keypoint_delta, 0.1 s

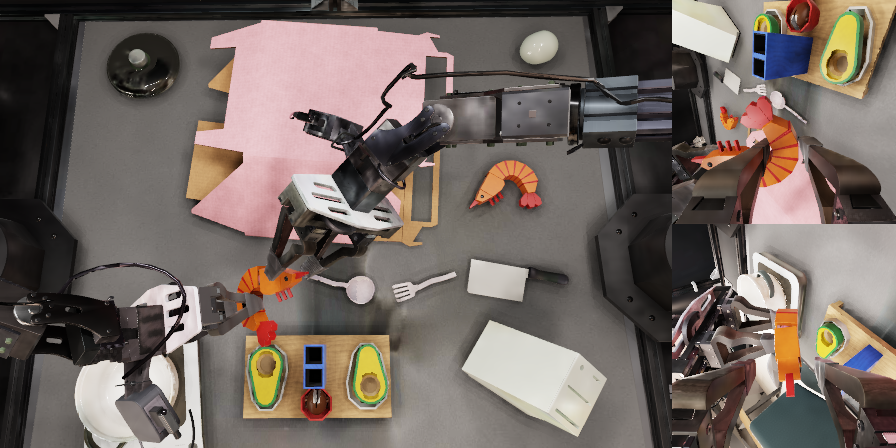R -53 513 80, -65 58 -49, 62 78 9, 46. L -108 560 43, 67 73 12, -73 68 -10, 25. Camera 698, -1 97 24, 100 1 0

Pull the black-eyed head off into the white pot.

R497508497497499500503505501 L498506500515485503479519497
